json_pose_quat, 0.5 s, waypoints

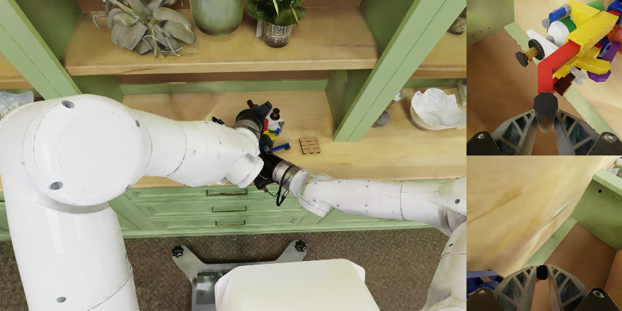R 533 -3 78, 70 65 -30, -21 59 78, 13. L 580 -32 212, 83 -26 -49, -22 66 -72, 15. Camera 85 53 809, 50 -2 -87, -5 -100 0
{"right": {"position": [0.533, -0.003, 0.078], "rotation": [0.388, 0.081, 0.804, 0.444], "gripper": 0.013}, "left": {"position": [0.580, -0.032, 0.212], "rotation": [0.406, -0.282, 0.816, -0.298], "gripper": 0.015}}

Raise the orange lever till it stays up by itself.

{"right": {"position": [0.539, -0.018, 0.096], "rotation": [0.346, 0.148, 0.761, 0.528], "gripper": 0.000}, "left": {"position": [0.580, -0.033, 0.212], "rotation": [0.405, -0.286, 0.816, -0.297], "gripper": 0.000}}
